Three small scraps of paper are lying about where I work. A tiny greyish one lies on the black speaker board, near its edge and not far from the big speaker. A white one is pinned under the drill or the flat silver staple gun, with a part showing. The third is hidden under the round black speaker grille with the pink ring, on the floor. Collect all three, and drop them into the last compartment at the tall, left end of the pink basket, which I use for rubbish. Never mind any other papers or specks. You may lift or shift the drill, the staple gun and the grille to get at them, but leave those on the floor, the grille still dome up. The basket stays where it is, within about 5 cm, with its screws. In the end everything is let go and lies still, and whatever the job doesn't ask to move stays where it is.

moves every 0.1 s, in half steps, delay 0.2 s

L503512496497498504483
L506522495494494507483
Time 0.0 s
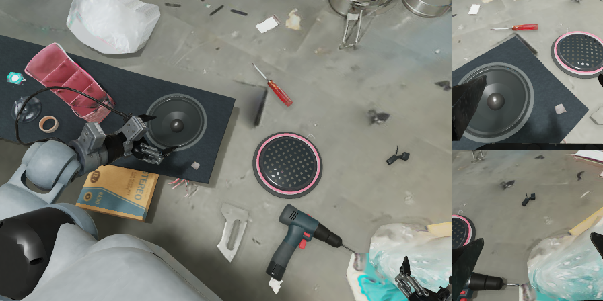C572 R618710252536558573589502455102e546664118 L466712336566558548558500419102e376663220

L518546487490490511460
L529566482487488515461e489512536
L536582474478486519460e445484604
L538588469472484525476
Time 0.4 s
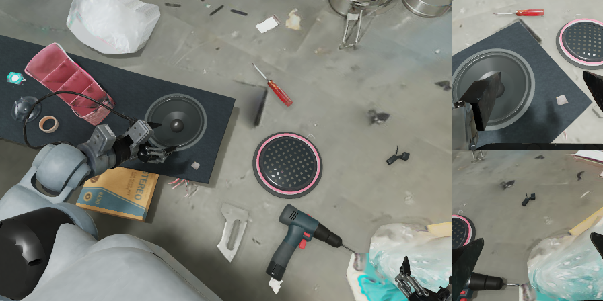C572 R618710252536558573589502455102e546664118 L467719336558566549564501423070e376664224

L536594465466480532488
L531606463460476537500e493490783
L522616463457476540500e542528750
L515618466461476543500e577560698
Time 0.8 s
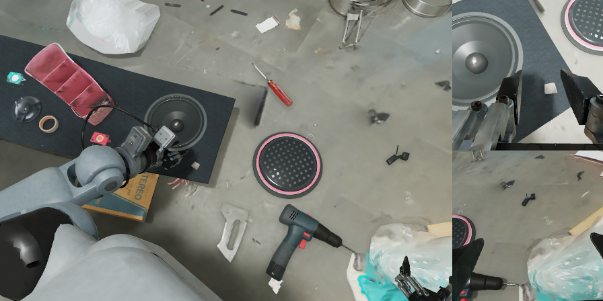C572 R618710252536558573589502455102e546664118 L473732332545578544573497431038e365660249

L508588480473484533500e572554628
L513550494486492518500e551536569
L507520501494496507500
L505504502
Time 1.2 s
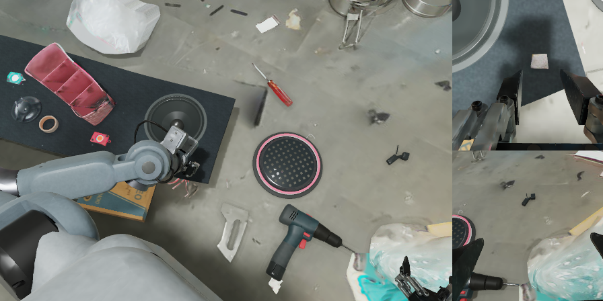C572 R618710252536558573589502455102e546664118 L476751325519594527583499445037e375668284

hold
hold
hold
L501514502
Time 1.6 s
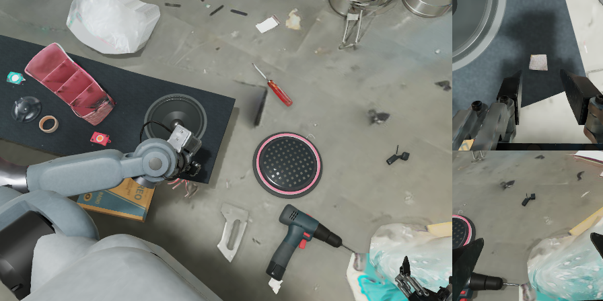C572 R618710252536558573589502455102e546664118 L477753325517595526584500446037e378670288

L501526506
L501532506e504484531
L502530508e503476543
L500524509
L503520505
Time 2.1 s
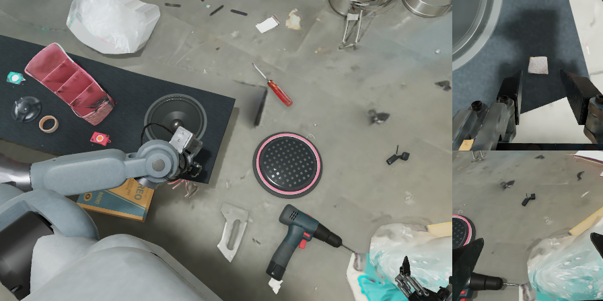C572 R618710252536558573589502455102e546664118 L478757326517595526584500446037e378670290

L503516505e506482531
L502510504e502470541
L498508505
L504510503
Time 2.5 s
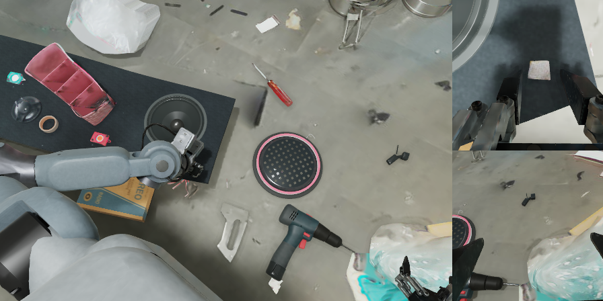C572 R618710252536558573589502455102e546664118 L478761327517595526584500446037e380667295

L502508504e504484522
L501508502e505478529
L499508503
L500508500
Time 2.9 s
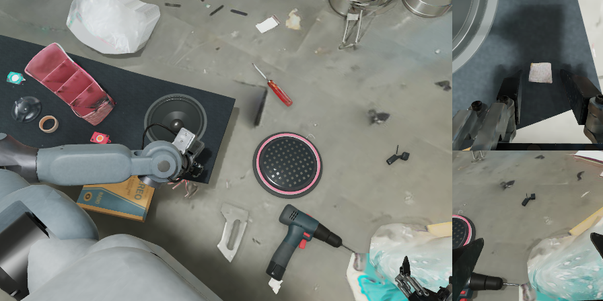C572 R618710252536558573589502455102e546664118 L479762327517595525584500446037e380665299

L497508499
L496508497
L495506498
L495506498
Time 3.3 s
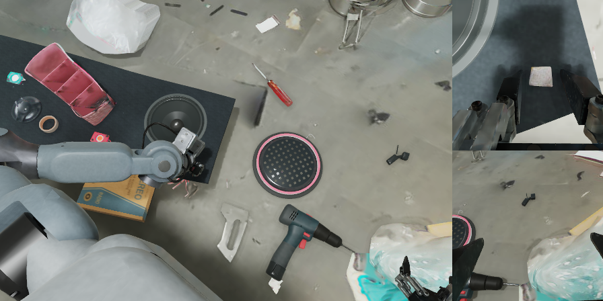C572 R618710252536558573589502455102e546664118 L479763328517595526584500445037e381663301

L495508498
L495508498
L495506498
L495506498
L495506498
L495508498
L495508498
L495506498
L495506498
L495506498
L495506498500500500471
L495506498500500500471e501490511
L495506494498500501480e501490511
L497504493498500501490
L497504495498500501490
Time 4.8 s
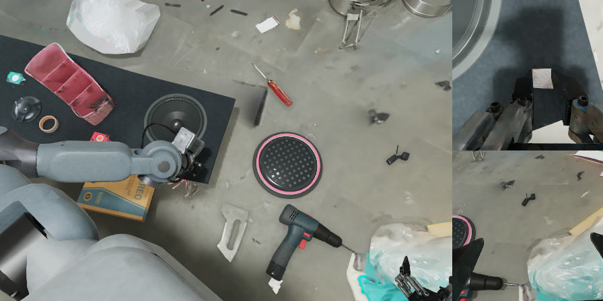C572 R618710252536558573589502455102e546664118 L479763329517595527584500446019e381662302

L497504495498500501490
L497500495
L497496495
L497496495
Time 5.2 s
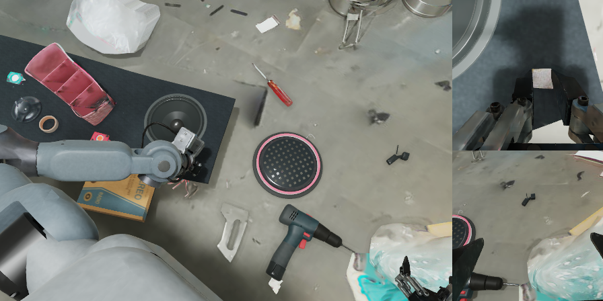C572 R618710252536558573589502455102e546664118 L479763329517595527584500446019e381662303

hold
hold
hold
L501486497
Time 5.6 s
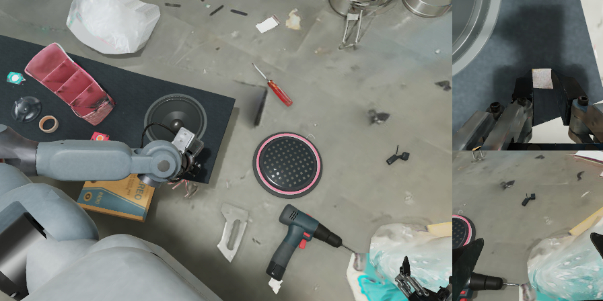C572 R618710252536558573589502455102e546664118 L478763328517595526584500446019e381661303

L499474498
L490444507
L478422515504502498490
L453408536514504491490e464328546
L431410546518504487490e491238569
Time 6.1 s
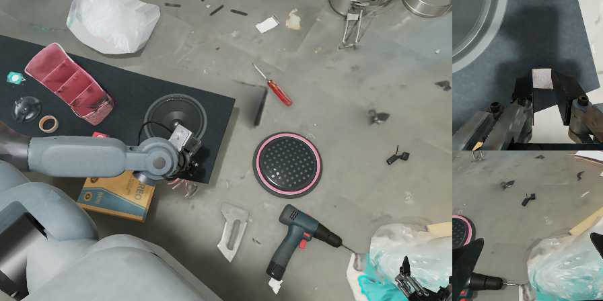C572 R618710252536558573589502455102e546664118 L476756328516595525584500446019e379652306

L405426556521506488490
L394442557519506489490
L384454559518506491490e606294532
L383456562516506492490e594352517
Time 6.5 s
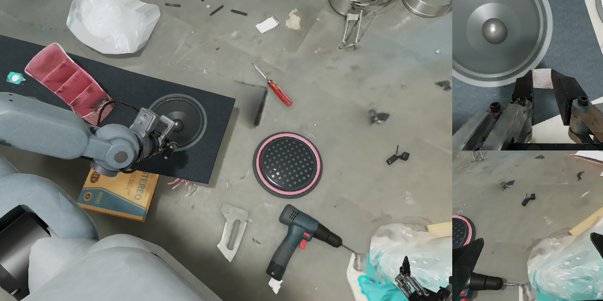C572 R618710252536558573589502455102e546664118 L462739339527589537583498444019e380608316

L381460566517506494490
L379458571520502491490
L381456576523502489490
L381458576523504489490
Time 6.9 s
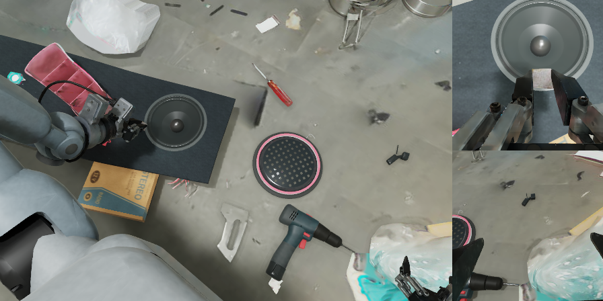C572 R618710252536558573589502455102e546664118 L444731349536582544580497440019e394580318

L381462576516504492490e459496460
L379464582510502498490e452496454
L382462587506502499490
L384466586505504502490
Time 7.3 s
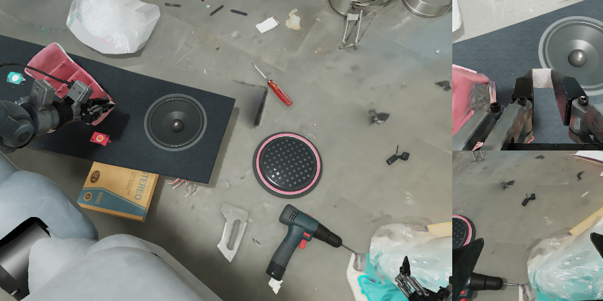C572 R618710252536558573589502455102e546664118 L422723363544573553578498438019e391577314

L381474585504504503490
L380478584e458536482
L378484584505502502490e456552486
L379486586507504501490
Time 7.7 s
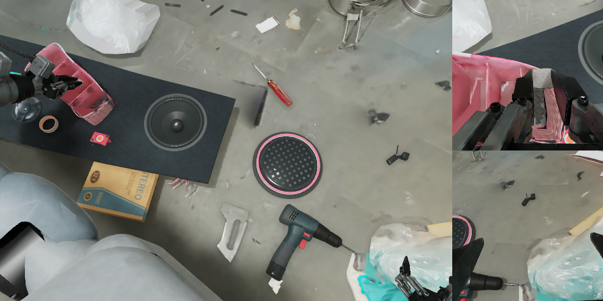C572 R618710252536558573589502455102e546664118 L397717379546572552577498436019e385580310

L394496575
L406500567505500502490
L437502545
L459504531
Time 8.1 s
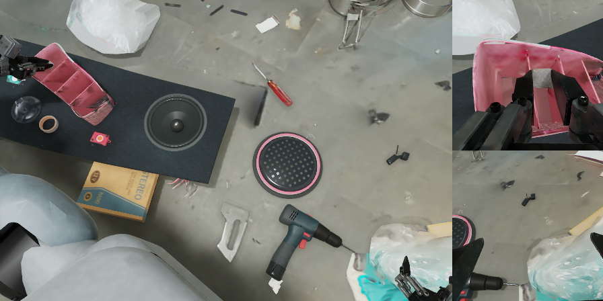C572 R618710252536558573589502455102e546664118 L378716392547571552575498434019e379591309

L482498518
L494498507
hold
L504498503
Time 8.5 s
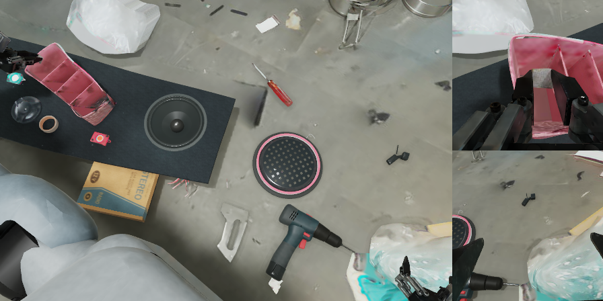C572 R618710252536558573589502455102e546664118 L369717398547570554576500435019e377599311

L504498503
L504498503
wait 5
L503504501
L503510501
L501510502
L500510500
L500510500
L500510500
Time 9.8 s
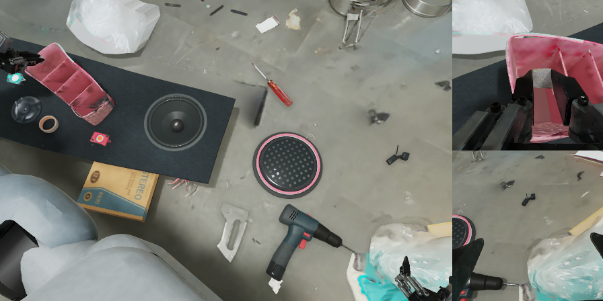C572 R618710252536558573589502455102e546664118 L370718398547570554575499434019e377600311

L498504501500500500514
L496500502502500499514
L498500501500500500511
hold
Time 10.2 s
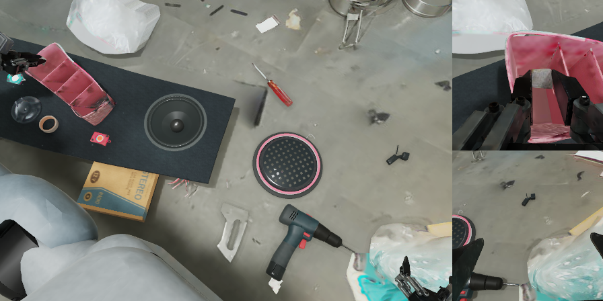C572 R618710252536558573589502455102e546664118 L370719399548570554575500434024e376601311

hold
hold
hold
hold
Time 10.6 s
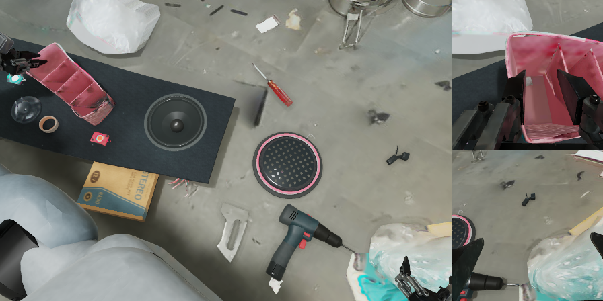C572 R618710252536558573589502455102e546664118 L370720398548570554575499434031e376601311

hold
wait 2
R490508502498500501495 L508496494
R482516504495502503495 L518490487
R453534509489502505484e527480496 L550486474500504500500
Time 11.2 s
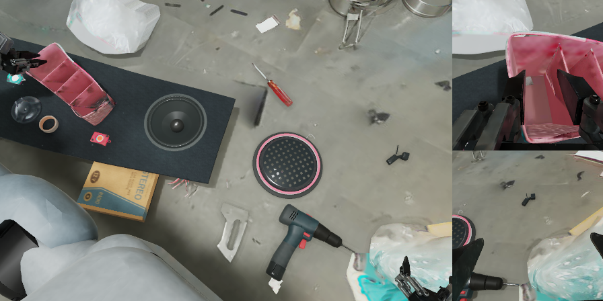C572 R618710252536558573589502455102e546664118 L370719398547570554575500434031e377600311

R434546516486504509487e538478500 L576484464
R403568520481502511477 L610490456498514496500
R391578523477502513484 L629498450498522496500
R384578531475504518490e564528547 L639506456499526498500
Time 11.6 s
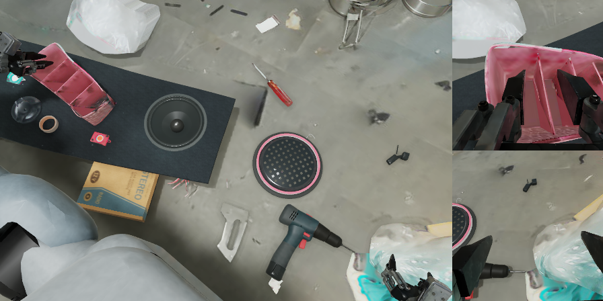C572 R610719253536566566587501451085e551662119 L379716394547570553574501432031e378592310

R385576533472506520500e616512567 L640510460499528498500
R389578528468502517500 L640512464498528496500e498496496
R386578530471502518500 L638514463499526498500e496504495
R388580531472504520500e540572607 L640510469501526497500
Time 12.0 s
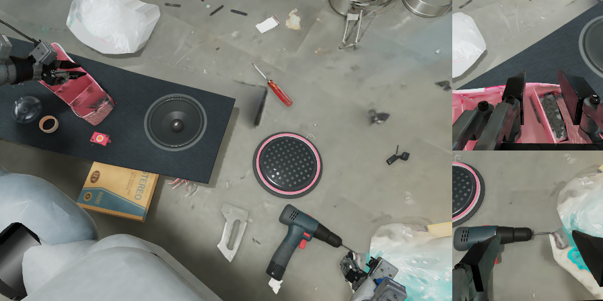C572 R591734256531580551584502446073e561667126 L401717387555571545562501422031e380587309

R392580529473504517500e518576611 L644510467498528496500
R401584529469504519500 L639512467498526496500
R402592527465506523500 L637512466499526498500
R435588526477504513500e491548593 L638514463499526498500
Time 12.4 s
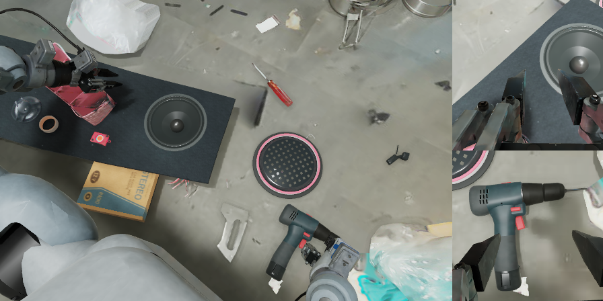C572 R569750261521592532582501443073e569681147 L427720380562571533546501411031e380588309

R459584522489502505500e503520558 L639510467499526498500
R484564508492502502500 L620508469499524498500
R494542505 L604504477500520496500
R504520505e533484518 L570504484501512497500
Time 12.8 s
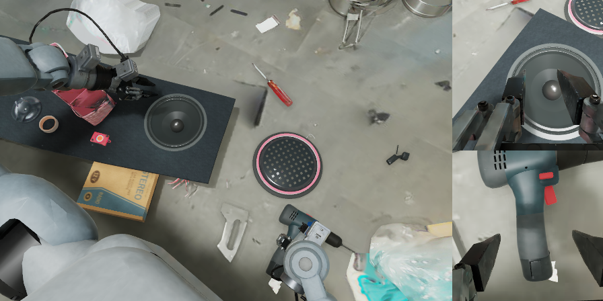C572 R553769265511598515580500440073e567692165 L456724373566572519527500404031e378597312

R500508500e545476516 L547500487499508498500
R507500501 L522498494
L510496498
L504498500
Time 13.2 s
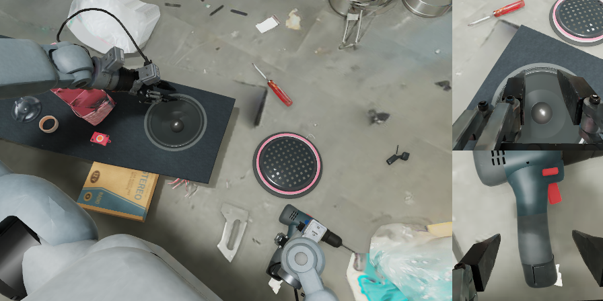C572 R553773266511598514580500439073e571691169 L468725370568572514519500402031e377604313

L504498500
L504498500
hold
hold
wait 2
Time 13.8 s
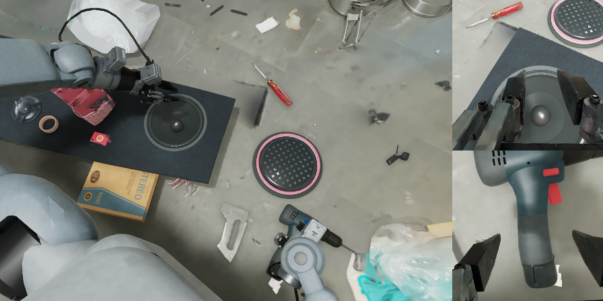C572 R553773266511598514580500440073e571690169 L469725370569572513519500402031e377605313

hold
R500512500
R500524500
R500546500e521490517
R497562504e523490525
R508564503
R508556503
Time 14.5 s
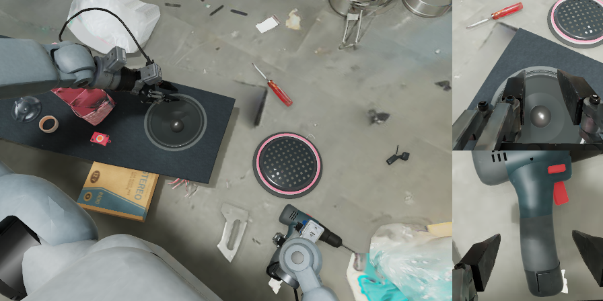C572 R552780267510598514579501439073e573690171 L469725370569572513519500402031e377605313

R503536501
R504528503e517492521
R503528505e521490525
R508526503
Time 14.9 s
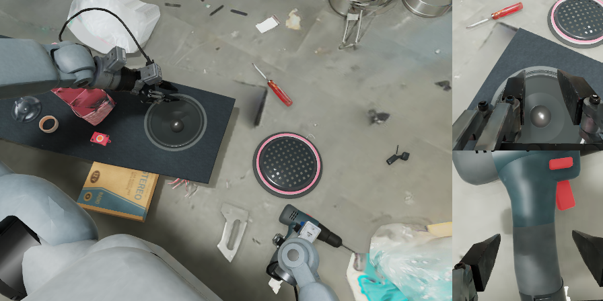C572 R553789267511599514580500440073e573690174 L469725370569572513519500402031e377605313

R506524499
R502516504
R498514505
R500514504e512494516
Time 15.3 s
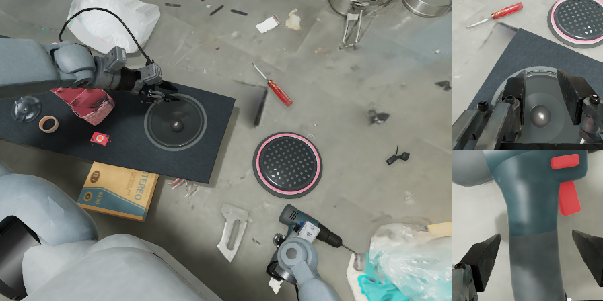C572 R554794268511599513580500439073e576689177 L469725370569572513519500402031e377605313

R500514504e516492519
R504514505
R503510501
R498504501500500500460
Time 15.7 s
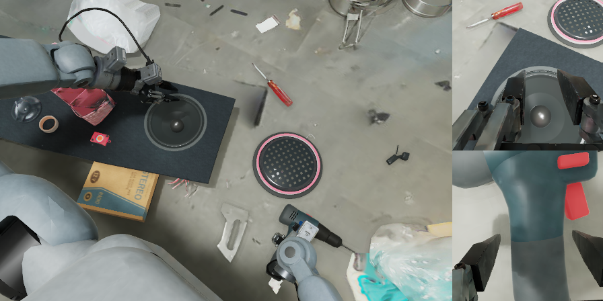C572 R554797269511598514580500439073e577688180 L469725370569572513519500402031e377605313

R497500504500500500460
R497500504500500500460
R502500499500500500460
R502500499500500500460
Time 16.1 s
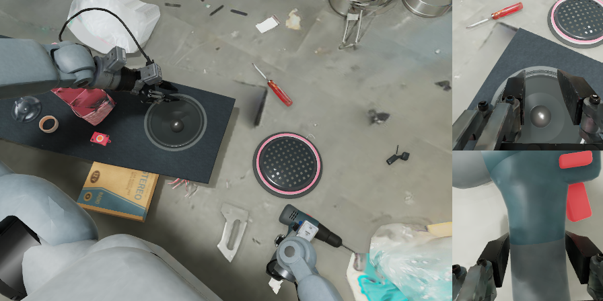C572 R554798269510599514580500439052e577689180 L469725370569572513519500402031e377605313

R500500500500500500460
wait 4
R500488500
R498476501
R484474512500514500490
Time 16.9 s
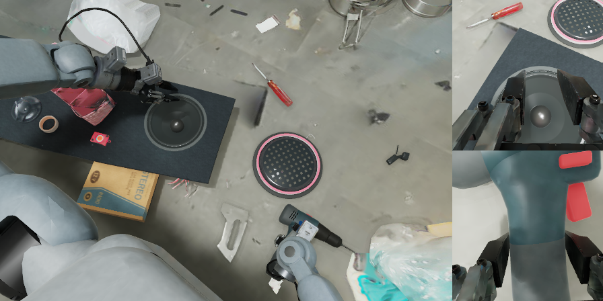C572 R554798268510599513579500439052e577689180 L469725370569572513519500402031e377605313

R469476528503528501490
R469484528505520502490
R473490522504516503490
R480494518502520499490
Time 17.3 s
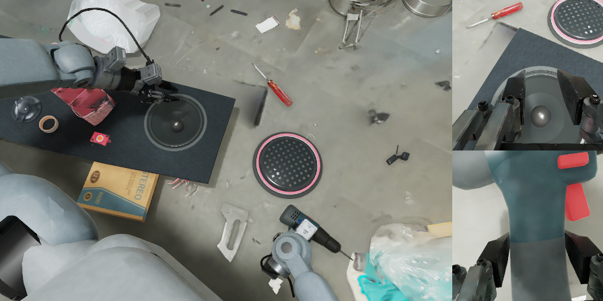C572 R552795269512599511572499431052e574691181 L469725370569572513519500402031e377605313

R475496521503520501490
R479496517503514501490
R487502510501508502490
R488506508
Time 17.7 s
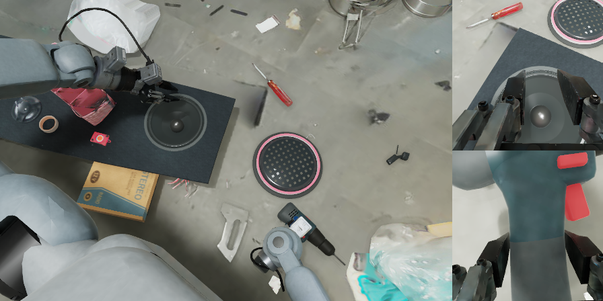C572 R548795271514599510563499422052e570694183 L469725370569572513519500402031e377605313

R488510508
R491506509503502501490
R493506508
R493506508
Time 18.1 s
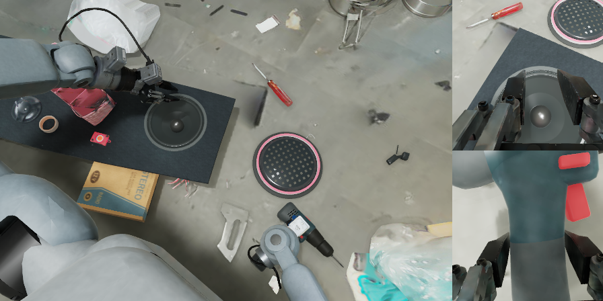C572 R547796272514599509560499420052e568695184 L469725370569572513519500402031e377605313

R494502505501500502517e504498509
R495498504501500502517e506496508
R495498504500500500515
R496500502500500500505
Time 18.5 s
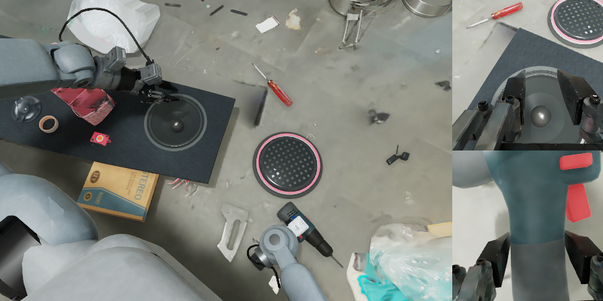C572 R547797273514599510560500420058e568695185 L469725370569572513519500402031e377605313

R496500502
hold
hold
hold
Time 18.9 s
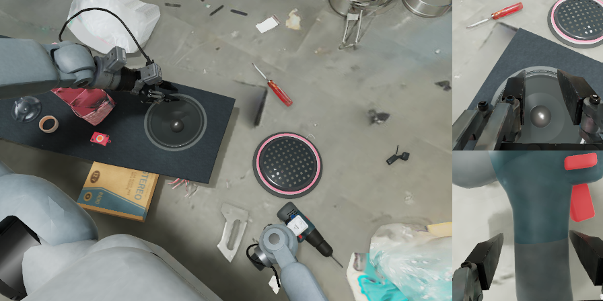C572 R546797273514599510560500420067e568695185 L469725370569572513519500402031e377605313

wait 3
R499488498
R499476498
R501446502
R503422505
R511416519501476493495
R518422525500454487495
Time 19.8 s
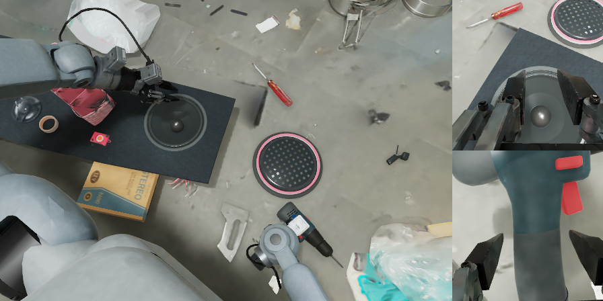C572 R546790272514599509560499420067e570694185 L469725370569572513519500402031e377605313

R532432534500446482490
R539440539498444481493
R545458547502446481488 L510506498500502500500
R547474553507446483491e567438534 L520514495500506500500
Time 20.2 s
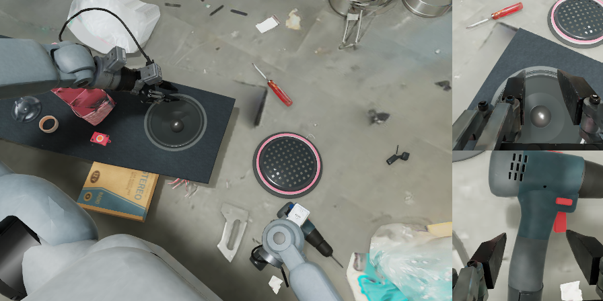C572 R550776277519597513581492442060e578688188 L469725370569572513519500402031e377605313

R549492547508446485486e570428531 L543530488501512502505
R558498552511444481490 L563542488500514504505
R561508553509446482485 L589554482499520503510
R559514554508448485489e549432534 L602562482502526504508
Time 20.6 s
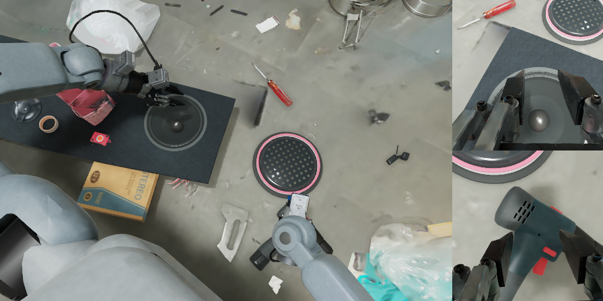C572 R558771289522594528596485478045e589677194 L474731368567573508512500401034e377615314

R565514558510448484485e547422544 L609568483500528504512
R570512558511446481490 L609568488500528504508
R568514554509448482485 L606574490502522508506
R566516555509448482490 L600580486504518514500e599610517
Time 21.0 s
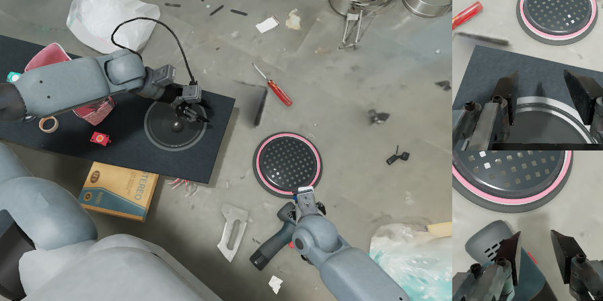C572 R567773302516588544596475515029e598665200 L494745362564577495492500400046e383645316

R564516556509448482486e514450549 L595586481503520516500e610596516
R561518553509448482491e506460550 L593588480504520518500
R558522552511448481485 L582596485507524523500
R554528548510450484490 L578600483506528526500
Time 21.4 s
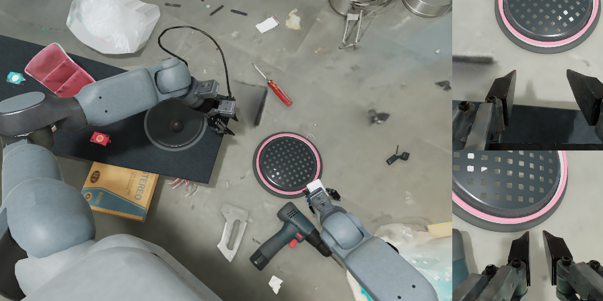C572 R577776313506583555580463547012e602655208 L513763358554583488476501403050e404667319

R550542549506464490500 L562592490505520520500
R553550555506478493500 L544582495503510512500
R536544538504488494500 L515562499501504506500
R523538516500494496500 L504542500
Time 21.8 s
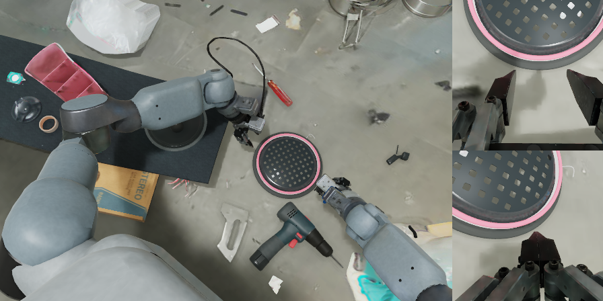C572 R585781325493579562559453566000e599654218 L529781355539590483461500408050e429676323

R511522504 L499520507
R503510501e494514496 L499508503
Re498508492
hold
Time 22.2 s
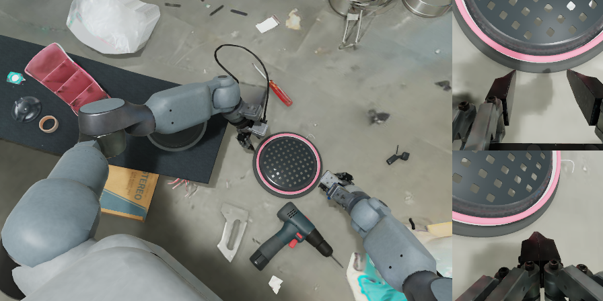C572 R589787329492578562555451568000e595658223 L530788354537591483460499408050e436678322

hold
hold
R496512491 L498510496
R489520485 L498520490
R489532490 L499532489
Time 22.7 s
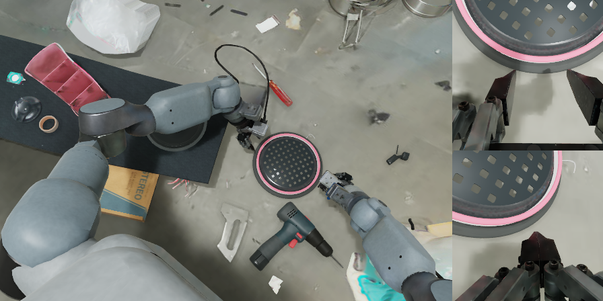C572 R588787328492578562555451568000e594660222 L530788355537591483460500409050e436678322

R492538497 L499542489
R491534504 L499538494
R493528503 L498532496
R489518505 L504524494
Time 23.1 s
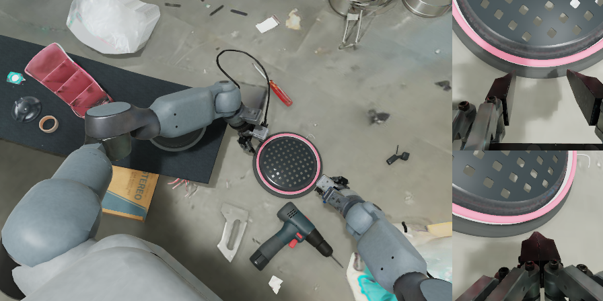C572 R587793327492578562555452568000e592663223 L532794353538591483459500409050e439680320

R486514507 L507516492
R482506509 L513508494
R484500508 L514502496
R486496509 L514500496
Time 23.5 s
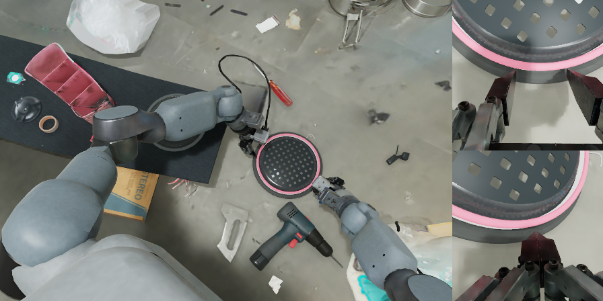C572 R585797328492578562555452568000e589666225 L533798352537591483460500409050e442682319

R485496510 L511500495
R488496508e497506495 L508500494
R488494508e499506494 L506498495
R487496506 L506498495
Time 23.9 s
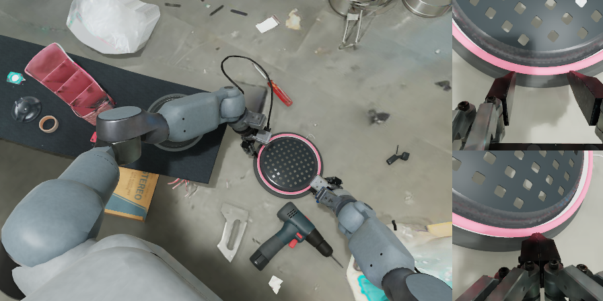C572 R584797328493579561555452568000e589667225 L534798352537591483460500409050e444682319

R487496506 L506498495
R487498506 L506498495
R487498506 L506498495
R489498505 L506498495
R488498503 L506498495
R488498503 L506498495
R489498505 L505498496
R491498504 L505498496
R491498504 L505498496
R491498504 L505500496
R490498502 L505500496
R490498502 L505498496
R491498504 L505498496
R491498504 L505498496
R491498504 L505500496
R486496504 L506498495
R485494505 L510496493
R485490505 L510492493
R486488507 L511490495
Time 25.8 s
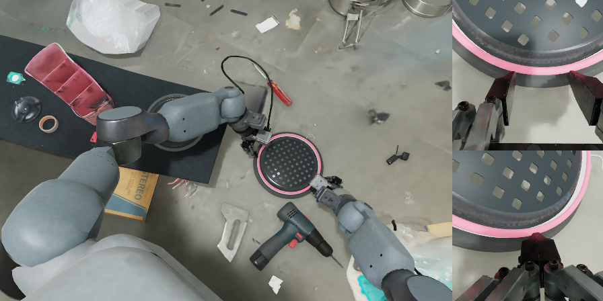C572 R584797328494579561555451568000e589667224 L534798352537592484460500408050e444682319

R486484507 L511484495
R486484507 L511482495
R491484504 L516482492
R495486503 L520482491
